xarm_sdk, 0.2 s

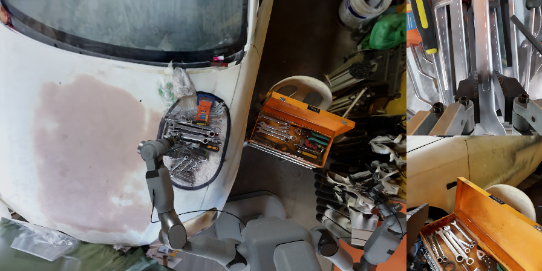R 300 -457 132, 90 35 -26, 36 -93 -1, 100. L 604 379 96, 24 -33 -91, -83 42 -37, 15. Camera 514 274 1492, 5 -1 -100, -16 -99 0
right.set_servo_cartesian([300.2, -457.3, 132.2, -177.9, -75.2, 19.1])
right.set_gripper_position(850)
left.set_servo_cartesian([604.1, 379.1, 96.4, -157.9, -10.1, -121.1])
left.set_gripper_position(127)

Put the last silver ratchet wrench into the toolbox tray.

left.set_servo_cartesian([606.8, 379.7, 103.1, -157.3, -9.6, -121.4])
left.set_gripper_position(0)
